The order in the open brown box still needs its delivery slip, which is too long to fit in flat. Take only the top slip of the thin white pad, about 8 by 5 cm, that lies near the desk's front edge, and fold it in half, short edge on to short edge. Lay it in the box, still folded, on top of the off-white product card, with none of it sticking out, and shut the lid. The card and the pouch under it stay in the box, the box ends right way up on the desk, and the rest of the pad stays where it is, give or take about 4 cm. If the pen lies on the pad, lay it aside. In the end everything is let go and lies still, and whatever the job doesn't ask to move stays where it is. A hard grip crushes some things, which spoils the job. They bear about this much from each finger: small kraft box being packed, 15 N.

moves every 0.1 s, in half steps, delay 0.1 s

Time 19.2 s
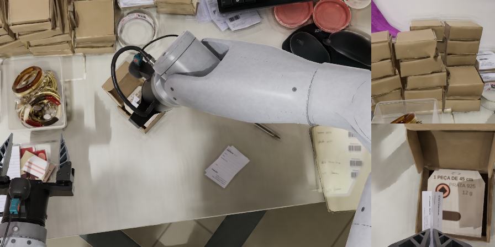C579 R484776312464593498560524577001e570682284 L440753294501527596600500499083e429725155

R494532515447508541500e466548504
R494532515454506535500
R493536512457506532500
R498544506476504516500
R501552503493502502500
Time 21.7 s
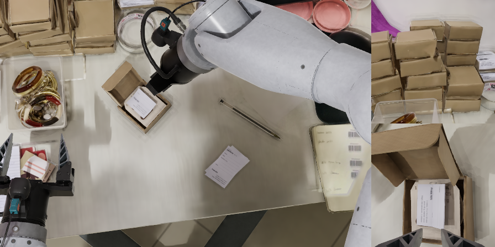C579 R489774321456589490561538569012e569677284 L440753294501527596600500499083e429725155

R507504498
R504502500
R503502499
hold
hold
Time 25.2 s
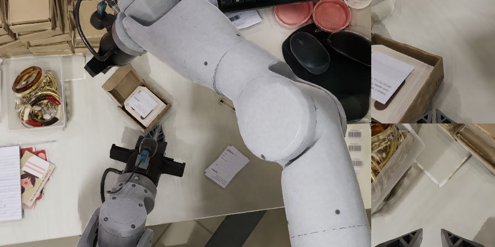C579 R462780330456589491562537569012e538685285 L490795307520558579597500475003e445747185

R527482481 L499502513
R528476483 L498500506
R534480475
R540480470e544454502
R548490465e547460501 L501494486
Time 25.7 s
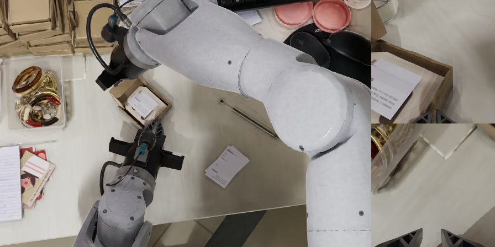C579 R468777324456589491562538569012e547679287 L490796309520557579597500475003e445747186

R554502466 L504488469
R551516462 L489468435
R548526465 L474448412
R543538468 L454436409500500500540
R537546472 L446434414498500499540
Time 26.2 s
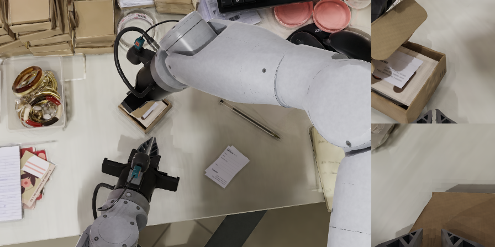C579 R479780315456589491562537569012e558674286 L487787296520557580597500475009e441743175

R528552477 L456452437497500501540
R522552483 L473470459499502502540
R513538490 L488488480500502500536
R507526494 L497496492500500500520
R503512499 L499500497500500500506
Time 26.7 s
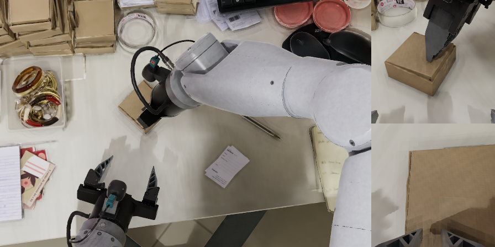C579 R484791311456589491562537569012e560678286 L479778285521557579597500475079e433734163

R501506498
hold
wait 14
R501486503
R505472504
R516450513
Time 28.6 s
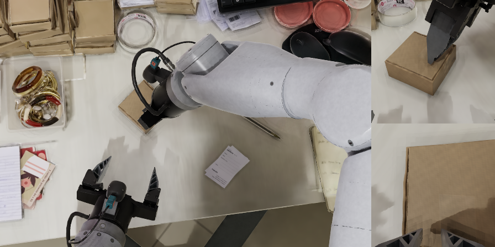C579 R485791310457590490562538569012e561678286 L479778285521557579597500475082e433734163

R529434520
R547428527500500500540
R565430532500500500540
R555448530502502501540
R537464521502504501538
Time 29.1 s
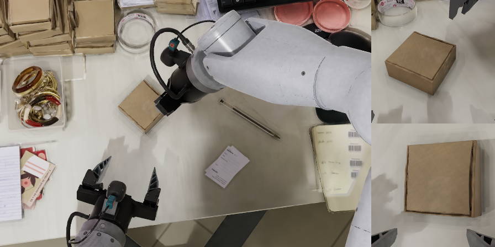C579 R494777314457590489561538570051e569669284 L479778285521557579597500475082e433734163

R517482507500502500525
R507490505500500500510
R502496501
R501496503
R501496503
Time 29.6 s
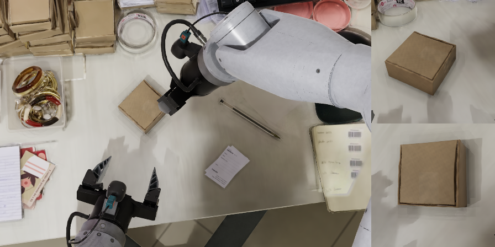C579 R498774316457590490562538569082e572666283 L479778285521557579597500475082e433734163

R501496503
hold
hold
hold
hold
hold
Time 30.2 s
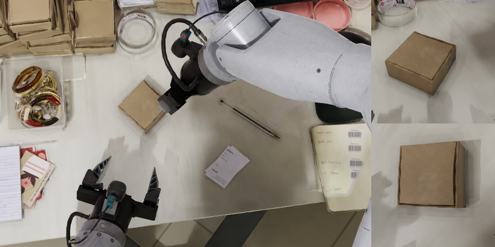C579 R498773316457590490562537569082e572666283 L479778285521557579597500475082e433734163

hold
hold
hold
hold
hold
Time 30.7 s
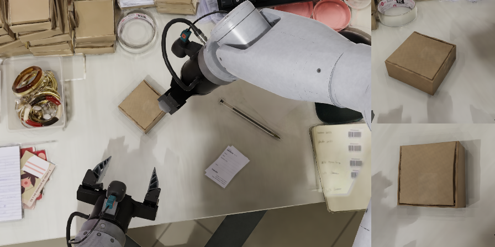C579 R498773316457590490562537569082e572666283 L479778285521557579597500475082e433734163

hold
hold
hold
hold
hold
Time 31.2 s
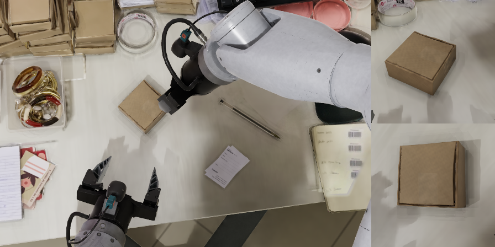C579 R498773316457590490562537569082e572666283 L479778285521557579597500475082e433734163

done
